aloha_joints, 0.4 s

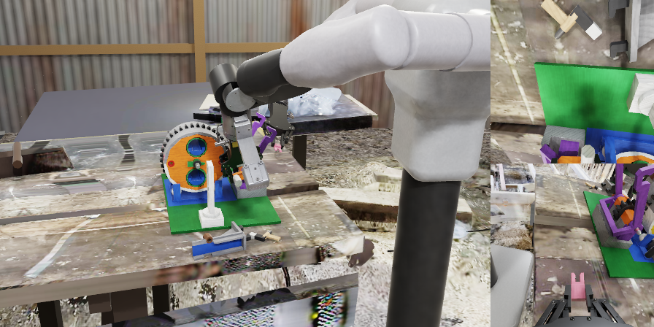R joints 85 85 -125 -91 44 -43 50, 314 -251 53, 11 87 -49, 96 3 27, 17. L joints -97 30 115 -83 110 -34 42, 424 17 76, -9 -51 -85, 97 14 -18, 46. Camera 489 1137 531, -6 -93 -36, -100 6 0
[-1.696, 0.529, 2.012, -1.448, 1.916, -0.600, 0.741, 0.66, 1.483, 1.481, -2.176, -1.584, 0.766, -0.750, 0.866, 0.24]

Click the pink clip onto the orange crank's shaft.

[-1.696, 0.529, 2.012, -1.448, 1.916, -0.600, 0.741, 0.00, 1.518, 1.401, -2.105, -1.549, 0.485, -0.924, 0.658, 0.00]
